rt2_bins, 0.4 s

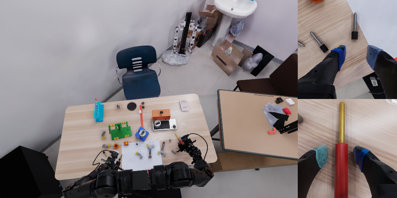R 256 -291 15, 62 24 -75, 39 -92 2, 36. L 160 199 53, 37 -21 -91, -50 -87 0, 29. Camera -42 -37 1251, 50 -3 -87, -11 -99 -2

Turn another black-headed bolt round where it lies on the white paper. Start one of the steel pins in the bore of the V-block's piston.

0 117 129 151 121 142 129 157 134 123 109 128 127 127 175
